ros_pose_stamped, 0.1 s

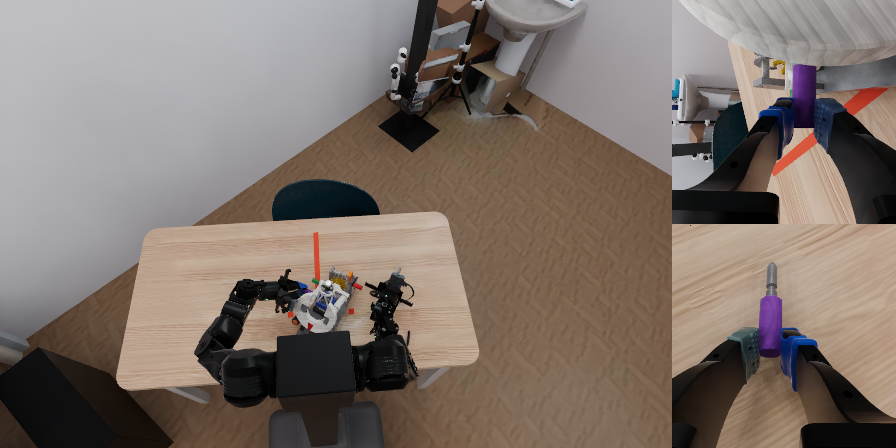R 341 -262 38, 70 -40 -59, -51 -86 -2, 14. L 312 44 126, 19 -87 -45, -47 32 -82, 15. Camera -162 -38 1334, 50 -3 -86, -8 -100 -1
right_pose: {position: {x: 0.3412, y: -0.2617, z: 0.0377}, orientation: {x: 0.858, y: -0.241, z: 0.440, w: 0.110}}
right_gripper: {position: 0.0144}
left_pose: {position: {x: 0.3118, y: 0.0437, z: 0.1257}, orientation: {x: 0.260, y: -0.812, z: 0.521, w: 0.048}}
left_gripper: {position: 0.0148}

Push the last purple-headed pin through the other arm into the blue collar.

right_pose: {position: {x: 0.3145, y: -0.2611, z: 0.0450}, orientation: {x: 0.875, y: -0.177, z: 0.445, w: 0.066}}
right_gripper: {position: 0.0000}
left_pose: {position: {x: 0.3109, y: 0.0407, z: 0.1262}, orientation: {x: 0.259, y: -0.810, z: 0.523, w: 0.050}}
left_gripper: {position: 0.0000}
